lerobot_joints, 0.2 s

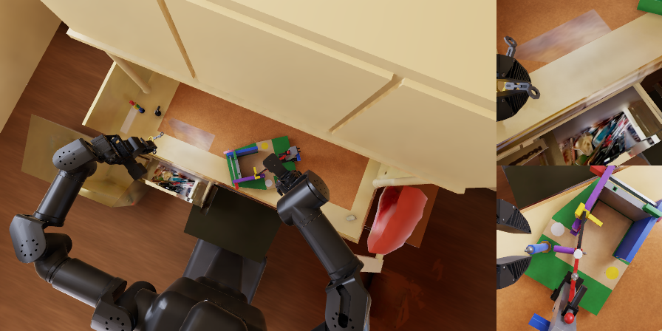R joints -125 -15 119 -82 -92 66 29, 511 -63 188, 9 10 -99, 91 -40 5, 28. L joints -110 88 -115 -84 -7 -34 -57, 442 493 106, 31 -17 -93, -80 49 -36, 9. Camera 413 46 1126, 11 4 -99, 38 -93 0
{"right_j1.pos": -125.1, "right_j2.pos": -15.1, "right_j3.pos": 118.8, "right_j4.pos": -81.8, "right_j5.pos": -92.1, "right_j6.pos": 66.3, "right_j7.pos": 28.5, "right_grip.pos": 30, "left_j1.pos": -110.1, "left_j2.pos": 88.0, "left_j3.pos": -114.5, "left_j4.pos": -84.2, "left_j5.pos": -7.4, "left_j6.pos": -34.2, "left_j7.pos": -56.5, "left_grip.pos": 10}

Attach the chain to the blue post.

{"right_j1.pos": -125.6, "right_j2.pos": -16.8, "right_j3.pos": 118.8, "right_j4.pos": -84.6, "right_j5.pos": -90.2, "right_j6.pos": 64.1, "right_j7.pos": 29.4, "right_grip.pos": 29, "left_j1.pos": -110.4, "left_j2.pos": 89.7, "left_j3.pos": -114.2, "left_j4.pos": -86.9, "left_j5.pos": -5.4, "left_j6.pos": -33.1, "left_j7.pos": -57.1, "left_grip.pos": 0}
